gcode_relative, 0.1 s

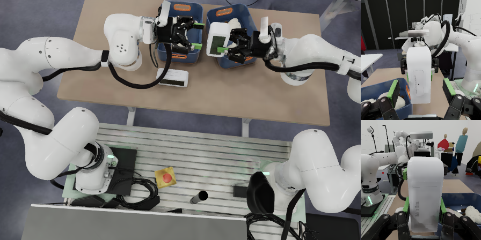R 421 -69 241, 2 100 0, 100 -2 0, 47. L 419 -3 270, -2 -100 1, -100 2 0, 76. Camera -145 28 987, 32 2 -95, 10 -99 1

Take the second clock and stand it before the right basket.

T1 G91 G1 X0.0 Y0.0 Z0.0 A0.0 B0.0 C0.0 S7.1
T2 G91 G1 X-0.4 Y-7.5 Z-0.2 A0.0 B0.0 C0.0 S76.5
